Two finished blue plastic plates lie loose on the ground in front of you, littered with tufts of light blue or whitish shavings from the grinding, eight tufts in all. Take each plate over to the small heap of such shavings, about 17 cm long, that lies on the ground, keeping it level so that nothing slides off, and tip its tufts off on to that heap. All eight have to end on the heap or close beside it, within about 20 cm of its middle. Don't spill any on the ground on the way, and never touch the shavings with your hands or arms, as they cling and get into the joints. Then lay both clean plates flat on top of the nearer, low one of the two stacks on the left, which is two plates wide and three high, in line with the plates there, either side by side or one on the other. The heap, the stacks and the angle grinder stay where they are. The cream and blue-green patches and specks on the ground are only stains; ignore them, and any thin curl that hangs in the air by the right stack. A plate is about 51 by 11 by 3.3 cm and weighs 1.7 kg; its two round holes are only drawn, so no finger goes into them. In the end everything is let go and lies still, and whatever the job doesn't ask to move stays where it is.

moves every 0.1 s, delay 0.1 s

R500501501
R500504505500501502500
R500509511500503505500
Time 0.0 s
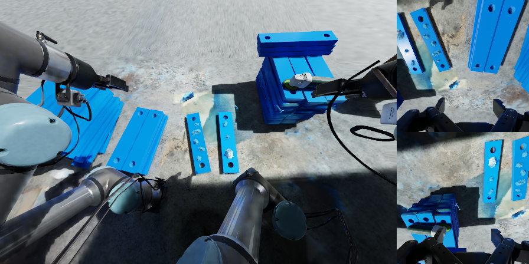C565 R598582316508587549401503511087 L420586337507588547401501514088

R500515519499504508500
R499523528499506511500
R497530536498508514500
R494539543497510517500
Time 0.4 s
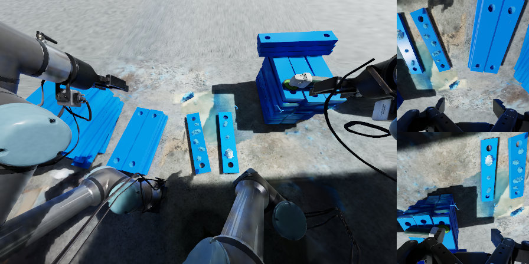C565 R598586321504587548401496515087 L420586337507588547401501514088

R490547549496512520500
R484556554495514522500
R477564558493516524500
R469573560491517525500
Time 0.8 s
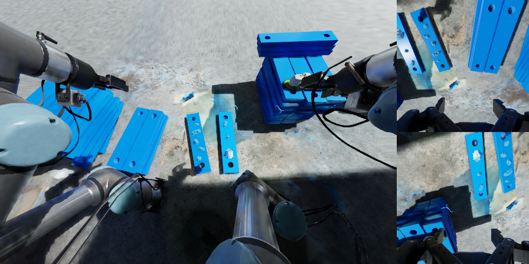C565 R596597333494589546405480526087 L420586337507588547401501514088

R461581560489519526500
R451589559487520526500
R442596555484521526500
R433601550482521526500
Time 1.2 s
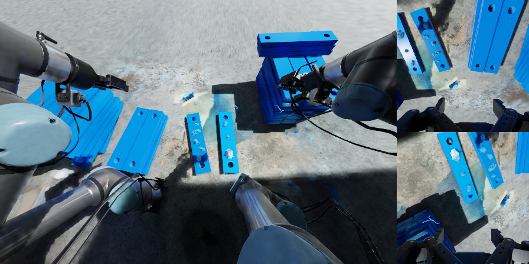C565 R588614346482590541415465540087 L420586337507588547401501514088

R445579535485516520500
R439582529484516519500
R433587523482517518500
R423597518479519518500
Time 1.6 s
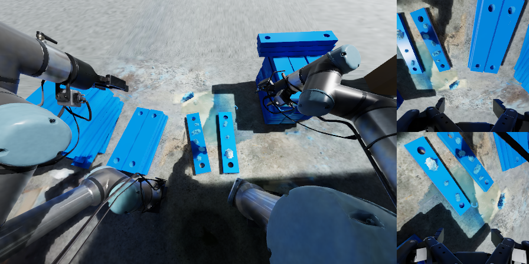C565 R574635356471590532430457557087 L420586337507588547401501514088

R437578512483515514500
R431582505481516513500
R427585498479517513500
R419593491477518513500
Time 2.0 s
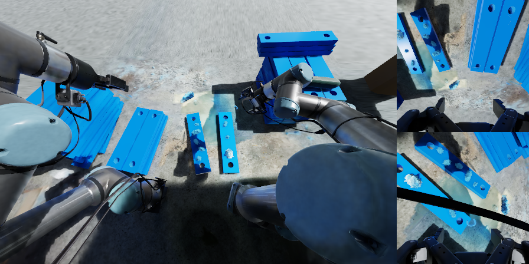C565 R556658360462590522447459574087 L420586337507588547401501514088

R413598483475519512500
R432576483480515509500
R433574477480514507500
R436572472479514506500
